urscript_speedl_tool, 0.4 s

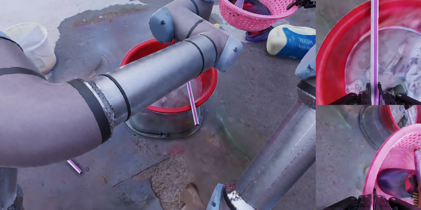R 498 449 694, -39 89 21, -81 -45 37, 5. L 112 586 516, 0 100 4, -100 0 -9, 13. Camera 897, 1 86 51, 100 -1 0

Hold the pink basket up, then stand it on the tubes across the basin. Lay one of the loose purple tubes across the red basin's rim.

speedl(in_tool([0.000, -0.001, 0.000, 0.00, 0.00, 0.00]), a=5) # right
rq_move(254) # right
speedl(in_tool([0.000, 0.001, -0.016, 0.00, 0.00, -0.02]), a=5) # left
rq_move(103) # left
